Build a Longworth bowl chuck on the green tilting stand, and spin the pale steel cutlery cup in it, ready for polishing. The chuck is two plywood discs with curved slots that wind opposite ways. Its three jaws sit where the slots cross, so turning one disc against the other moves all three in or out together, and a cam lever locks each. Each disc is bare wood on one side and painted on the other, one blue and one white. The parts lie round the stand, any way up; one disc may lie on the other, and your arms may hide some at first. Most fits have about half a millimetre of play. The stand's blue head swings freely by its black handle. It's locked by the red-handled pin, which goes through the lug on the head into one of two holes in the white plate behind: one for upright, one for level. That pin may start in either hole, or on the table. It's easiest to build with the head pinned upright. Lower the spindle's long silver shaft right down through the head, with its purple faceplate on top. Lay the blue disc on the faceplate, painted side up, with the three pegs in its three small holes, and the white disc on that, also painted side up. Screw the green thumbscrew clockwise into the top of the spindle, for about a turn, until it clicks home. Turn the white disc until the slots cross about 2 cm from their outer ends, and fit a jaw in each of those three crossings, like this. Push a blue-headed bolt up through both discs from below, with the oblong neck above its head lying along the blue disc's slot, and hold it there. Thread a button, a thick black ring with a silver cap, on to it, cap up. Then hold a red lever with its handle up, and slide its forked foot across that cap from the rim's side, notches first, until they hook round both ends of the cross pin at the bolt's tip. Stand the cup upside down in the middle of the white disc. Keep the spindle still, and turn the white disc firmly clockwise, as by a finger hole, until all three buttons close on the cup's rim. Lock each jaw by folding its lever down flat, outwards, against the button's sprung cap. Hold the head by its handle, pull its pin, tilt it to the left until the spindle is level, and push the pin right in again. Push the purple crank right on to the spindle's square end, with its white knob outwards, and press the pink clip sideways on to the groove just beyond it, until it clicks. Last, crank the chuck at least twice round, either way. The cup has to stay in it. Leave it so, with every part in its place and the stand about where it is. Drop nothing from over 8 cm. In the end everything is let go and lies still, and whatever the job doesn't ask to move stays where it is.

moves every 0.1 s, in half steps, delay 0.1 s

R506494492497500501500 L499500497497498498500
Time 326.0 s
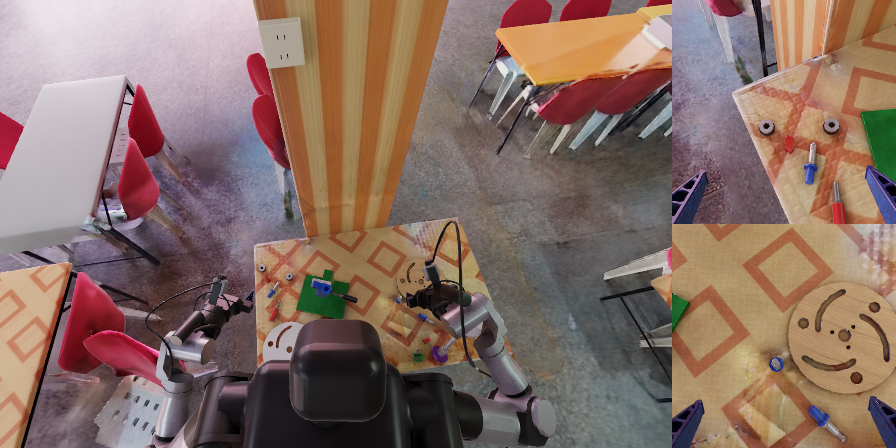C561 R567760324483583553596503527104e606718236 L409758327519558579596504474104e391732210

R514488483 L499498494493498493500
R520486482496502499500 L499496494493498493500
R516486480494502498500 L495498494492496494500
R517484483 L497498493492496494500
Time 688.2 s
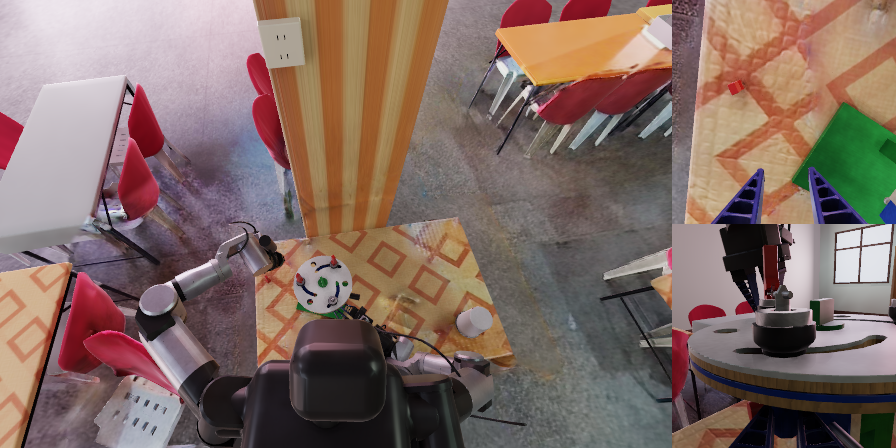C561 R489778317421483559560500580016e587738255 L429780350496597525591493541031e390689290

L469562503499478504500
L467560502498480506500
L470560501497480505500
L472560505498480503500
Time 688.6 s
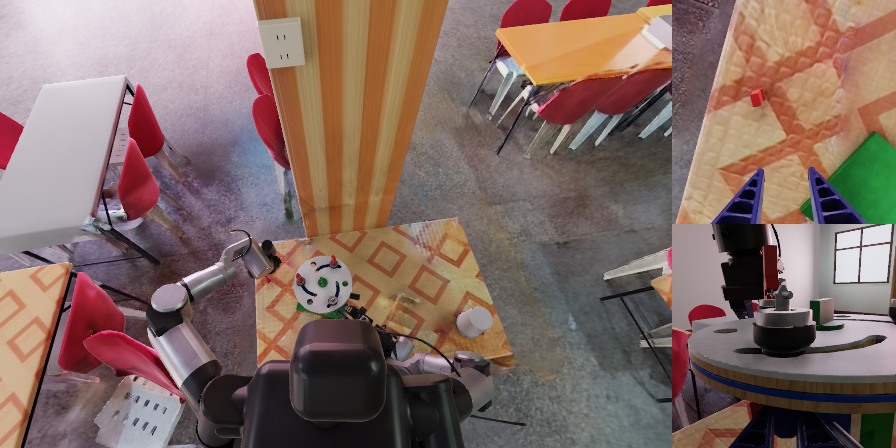C561 R489778317421483559560500580016e587738255 L424791351490597523585496553031e392695291

L474556502499484504500
L483534500501490503500
L488528499499494502500
L489530502499492502500
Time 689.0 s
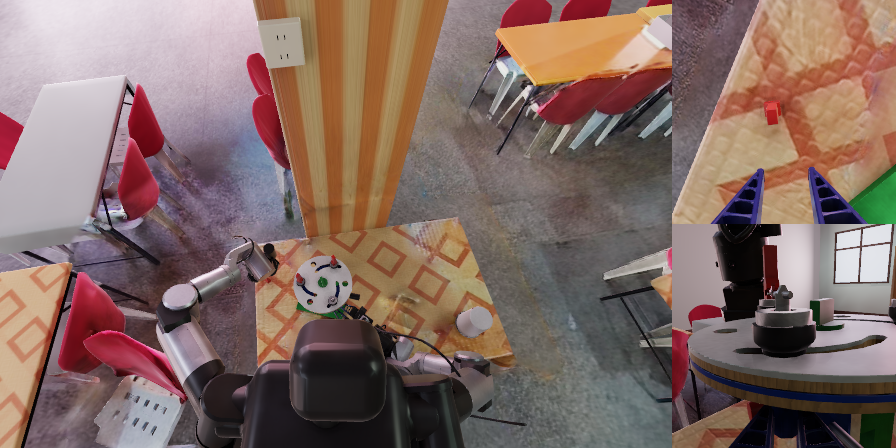C561 R489778317421483559560500580016e587738255 L420800351486597522580498560031e395700292

L491530499499492502500
L493524500
L493520500500496500500
L493516500
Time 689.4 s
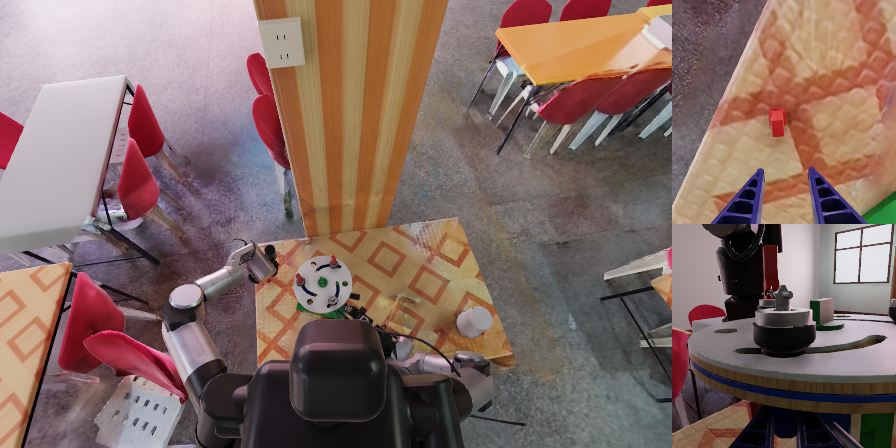C561 R489778317421483559560500580016e587738255 L419805351484597521578499563031e396703292

L494512501
L497510501500498500500
L496510499
L496510499500496500500
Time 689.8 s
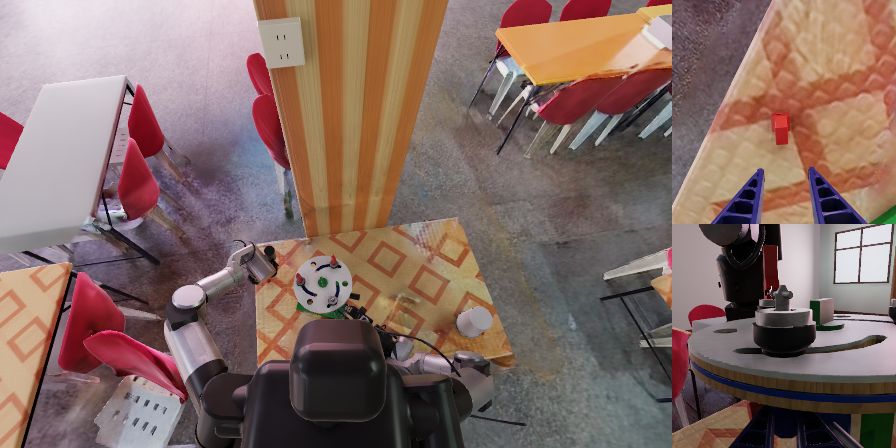C561 R489778317421483559560500580016e587738255 L418807352484597521577499564031e397704292

L496510499
L500506500
hold
hold
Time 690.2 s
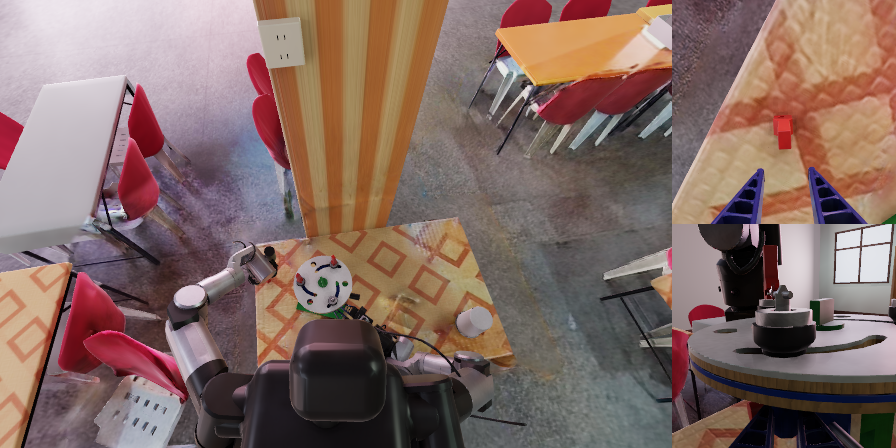C561 R489778317421483559560500580016e587738255 L418809351484597520576499565031e398706293

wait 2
L495516504499498502500
L493532507498496503500
L491538506
L491536506
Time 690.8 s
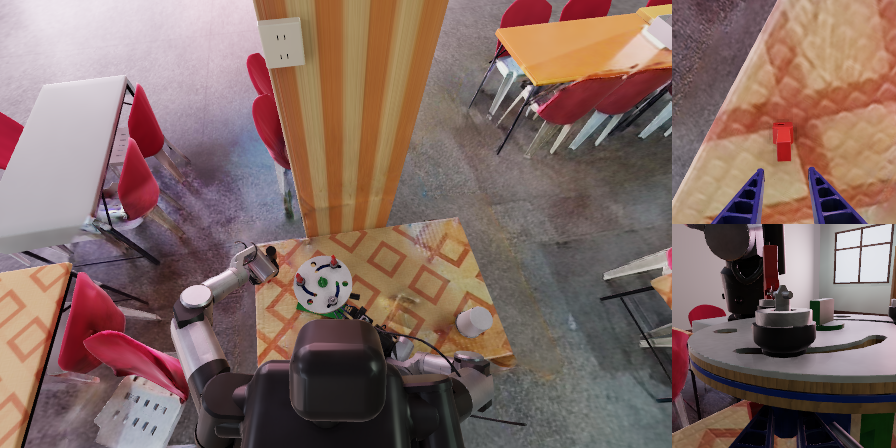C561 R489778317421483559560500580016e587738255 L417814353482596519575501566031e401709293

L491538506
L491538506
L493524503
L494512501
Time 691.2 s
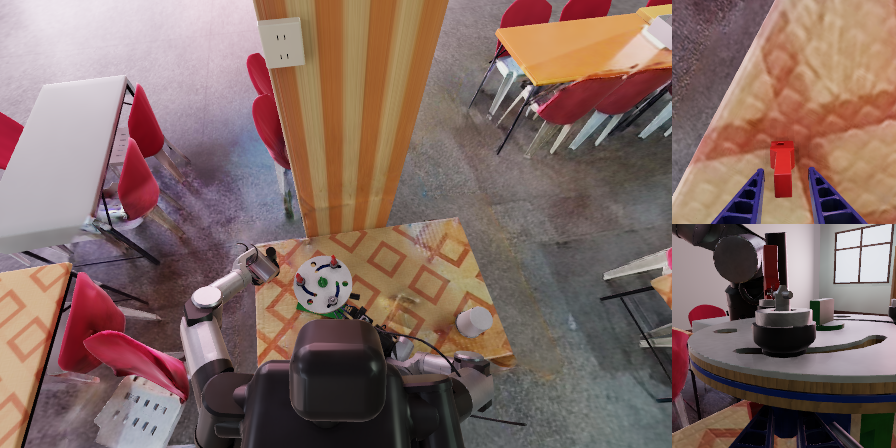C561 R489778317421483559560500580016e587738255 L415821354482596519575501566031e405713294

L500504500498500499469
L501502498498498499469
L500500500500498500484
L502500501500500500491
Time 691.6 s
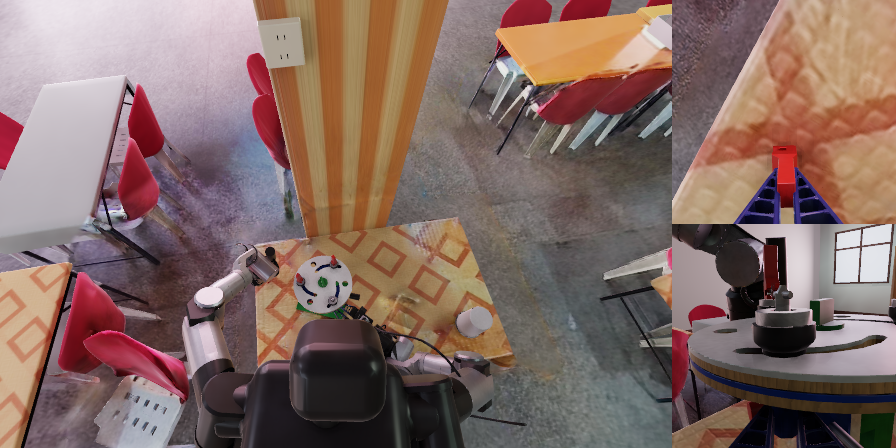C561 R489778317421483559560500580016e587738255 L415821354482597519575501567010e406714294

L502500501500500500491
L503498499500500500491
L501460498
L501420498
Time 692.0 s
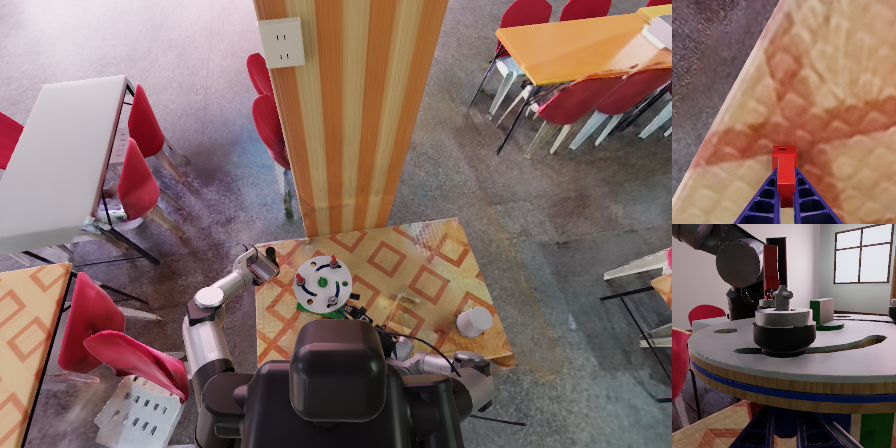C561 R489778317421483559560500580016e587738255 L415819353482597518574502567010e405712294

L503440507
L509482504
L504500498
hold
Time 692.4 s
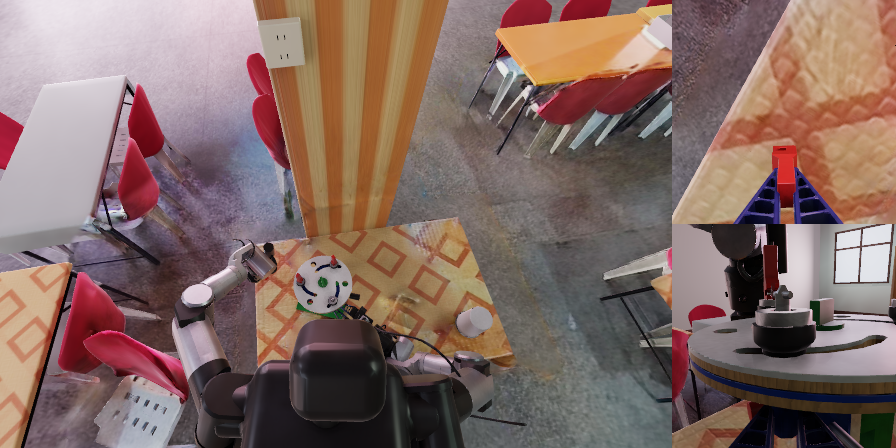C561 R489778317421483559560500580016e587738255 L415811354482597519575501567010e400707294

hold
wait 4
L514460487500512500491
L527420475500524500491
L537404475501532498491
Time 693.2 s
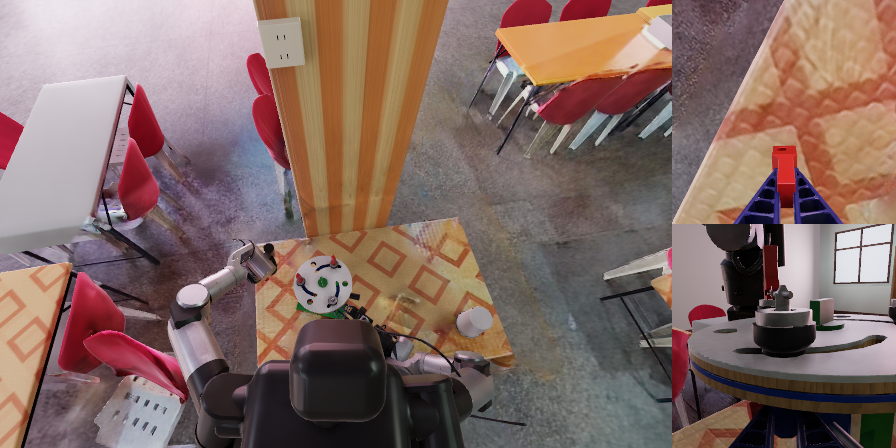C561 R489778317421483559560500580016e587738255 L417804351483597519580502560010e397702293

L545408470501534498491
L549412468501536498491
L550416466501538498491
L549420468501538498491
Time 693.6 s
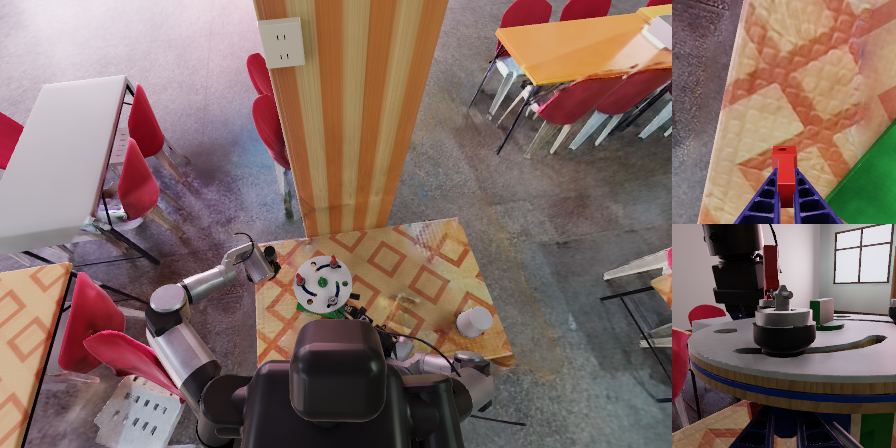C561 R489778317421483559560500580016e587738255 L426785344489597523593501537010e390691289

L549424468501538498491
L549428471501538498491
L549432471503538499491
L547436471503536499491
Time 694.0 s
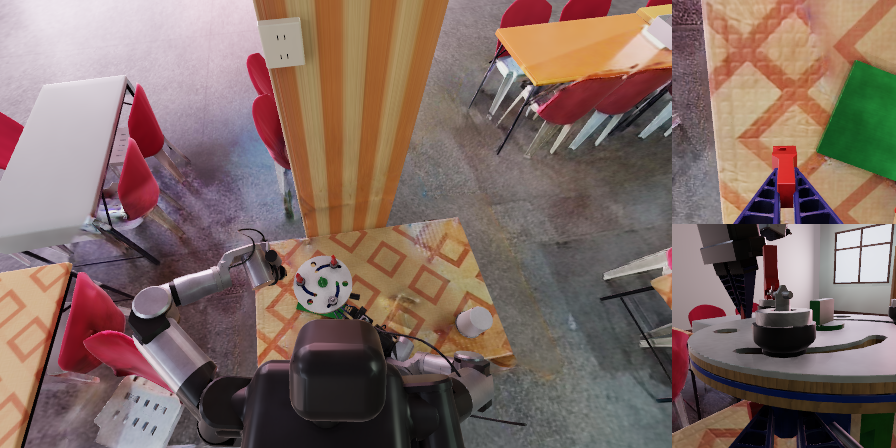C561 R489778317421483559560500580016e587738255 L436771337497597525600501510010e387683287

L548440470501536498491
L548444473501538498491
L548448473503538499491
L547452471503536499491
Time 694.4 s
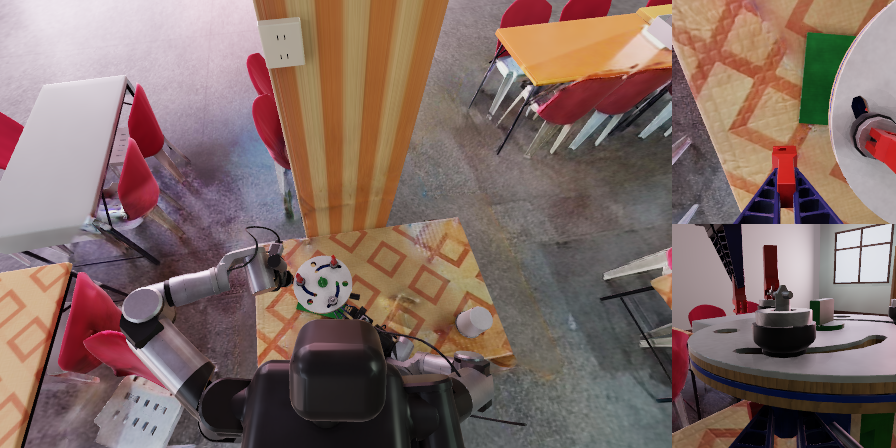C561 R489778317421483559560500580016e587738255 L446760330505597525598500482010e387677287

L547456471501536498491
L547460474501536498491
L549464475503538499491
L551470472503538499491
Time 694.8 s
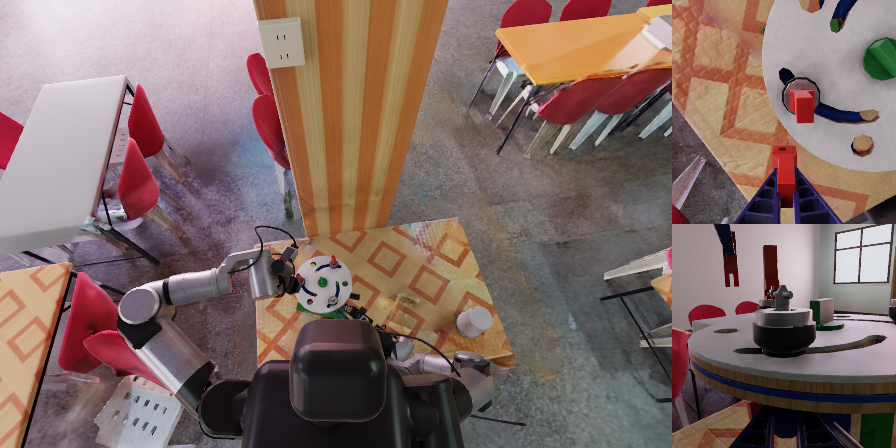C561 R489778317421483559560500580016e587738255 L456752324512597523590500455010e389674288

L551472472501536498491
L550476474501536498491
L549480475501538498491
L550486474500538500491
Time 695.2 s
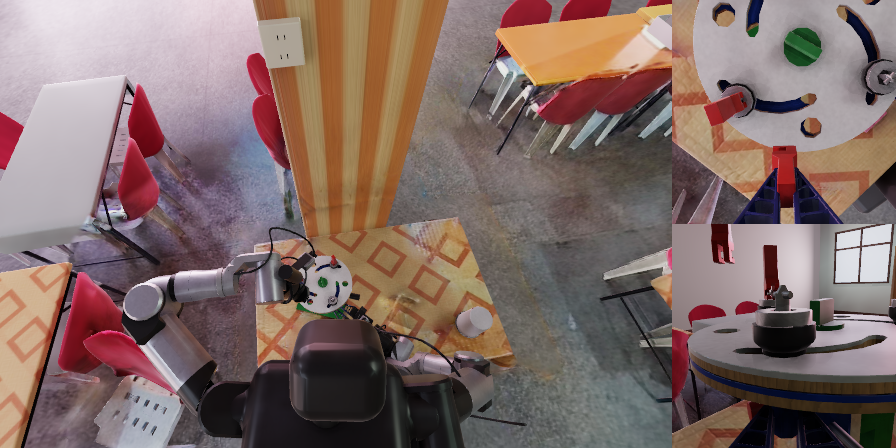C561 R489778317421483559560500580016e587738255 L466747318518596519574499432010e393673291

L550490474502536501491
L551494475501536498491
L550496474501536498491
L550502476501536498491
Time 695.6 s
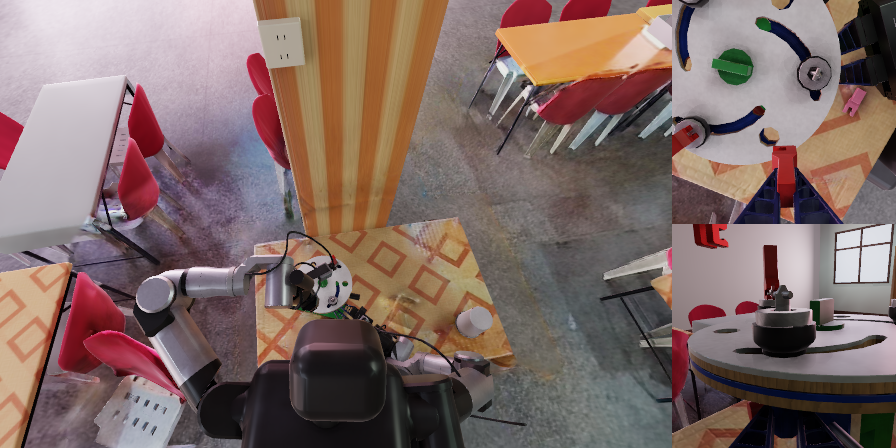C561 R489778317421483559560500580016e587738255 L476746312523596513552500415010e399674295

L552506478501536498491
L547510481501532498491
L540514484501528498491
L523510492500514500491
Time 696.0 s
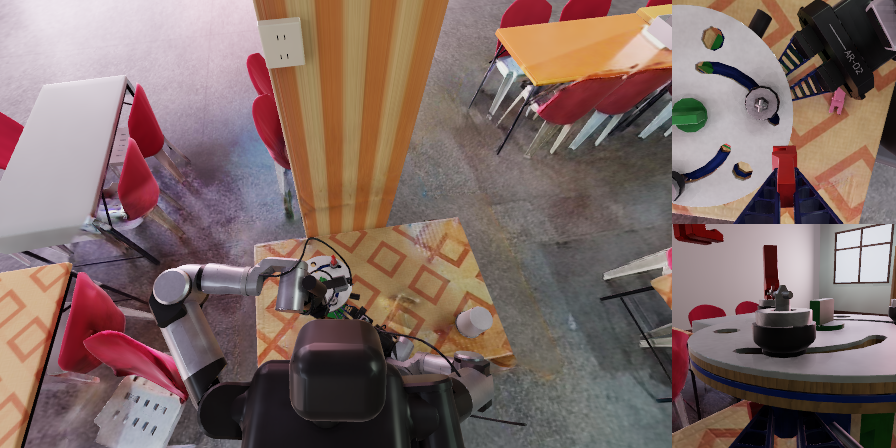C561 R489778317421483559560500580016e587738255 L486748307526596508529500404010e405676299

L518512495500512500491
L519516496500514500491
L517514497500510500491
L511512505500508500491
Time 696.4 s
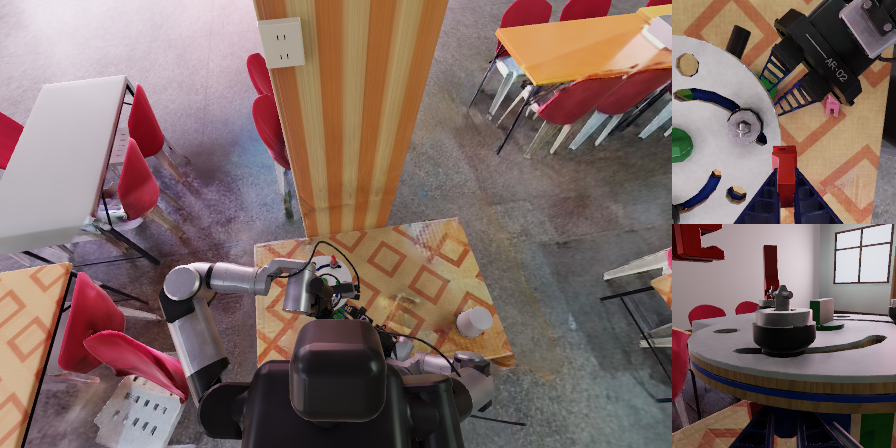C561 R489778317421483559560500580016e587738255 L489751306526596506521500402010e409678301

L509512508500506500491
L506512509500504500491
L507510507
L506510509498502499491
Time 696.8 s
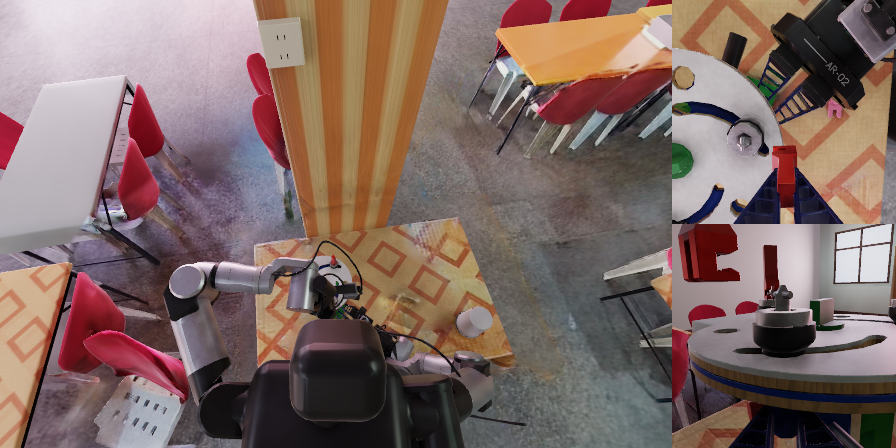C561 R489778317421483559560500580016e587738255 L491753307526596504517500401010e410679302

L505508506498504499491
L505508506
L505508503501502498491
L502504504
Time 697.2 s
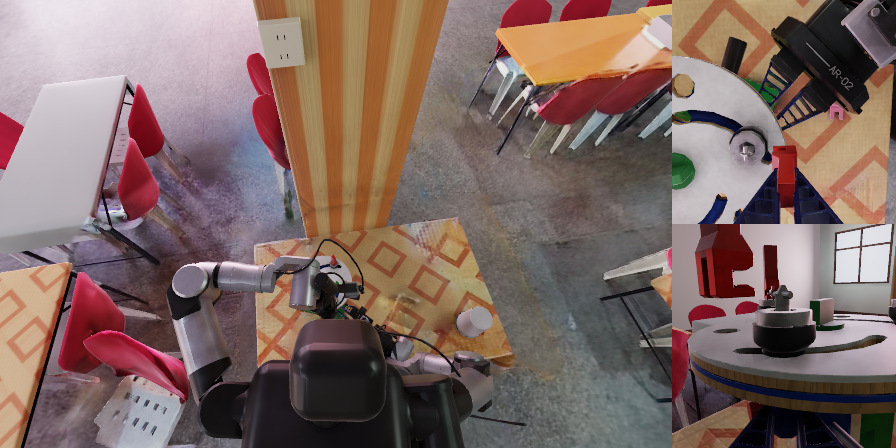C561 R489778317421483559560500580016e587738255 L492755308527596504515500401010e411680302

hold
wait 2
L500502507
L499506512498500499491
L499506516
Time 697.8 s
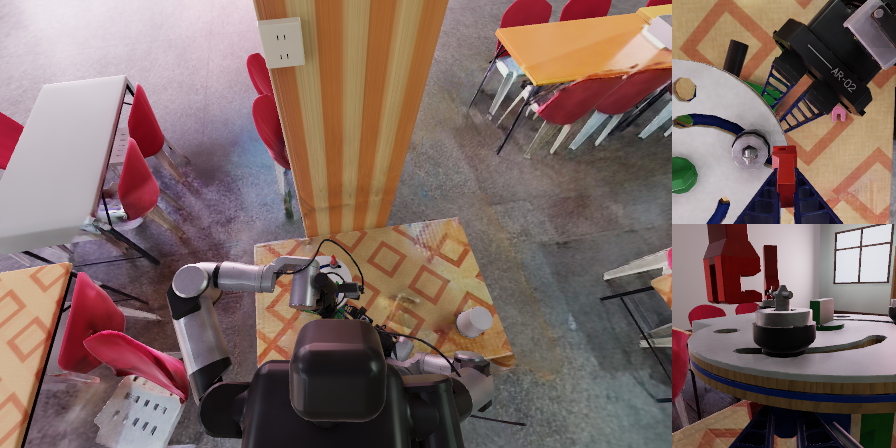C561 R489778317421483559560500580016e587738255 L492755309528596503513499401010e411681302

L497504518
L497502518
L497502515
L499502512
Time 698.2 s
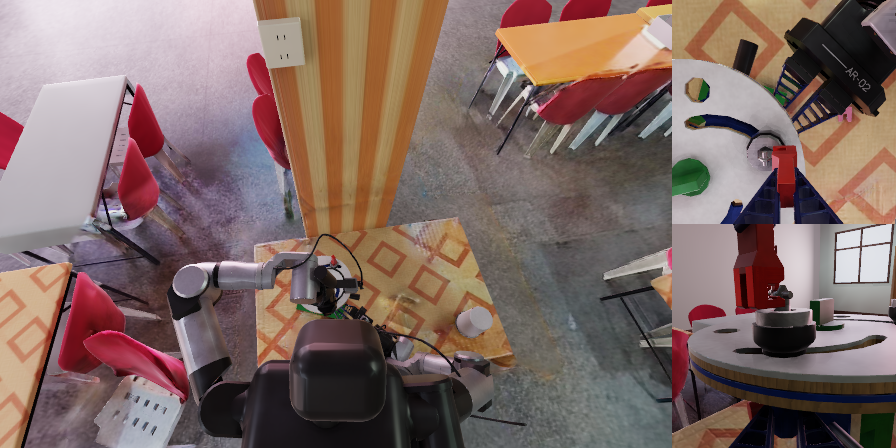C561 R489778317421483559560500580016e587738255 L491756312528596503514499401010e410681302

L498502510
L499502512
L499502512
L499500512
